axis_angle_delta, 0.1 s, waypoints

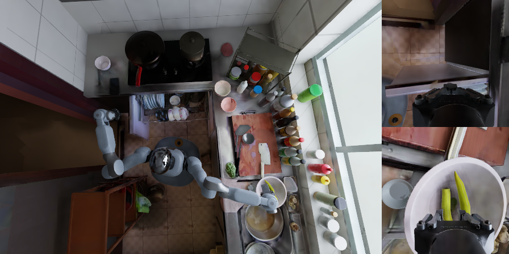R -81 -801 47, 8 -36 -93, 40 -85 36, 32. L 289 460 55, 30 8 -95, 92 24 31, 0. Camera 62 -198 1366, 18 5 -98, 20 -98 -1

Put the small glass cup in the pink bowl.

right position: 0.4 3.1 6.0; rotation: -0.68 0.74 -0.02 0.2; gripper: 3.2
left position: 0.0 0.0 -0.1; rotation: -0.74 -0.56 0.38 0.1
